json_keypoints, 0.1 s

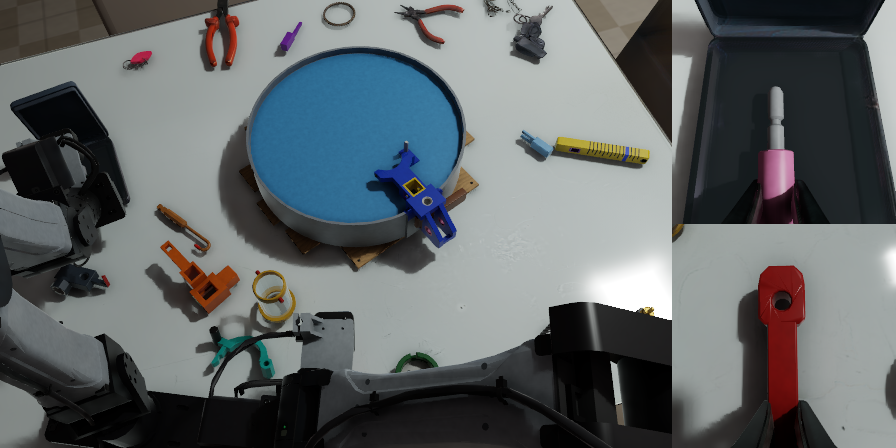R 60 73 29, 44 5 -90, 14 -99 1, 13. L 295 459 19, 62 36 -70, 50 -86 0, 15. Camera -88 -1 737, 46 12 -88, 13 -99 -7
{"right": {"points": [7.2, 66.7, 136.2, 57.5, 89.3, 28.3, 62.3, 56.7, 28.7]}, "left": {"points": [221.0, 415.7, 103.1, 303.8, 443.4, 18.8, 285.9, 474.0, 18.8]}}

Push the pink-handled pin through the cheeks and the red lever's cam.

{"right": {"points": [62.2, 58.4, 178.0, 93.5, 76.3, 63.1, 95.0, 56.4, 62.2]}, "left": {"points": [221.0, 415.7, 103.0, 300.6, 448.7, 18.6, 289.0, 468.7, 18.6]}}
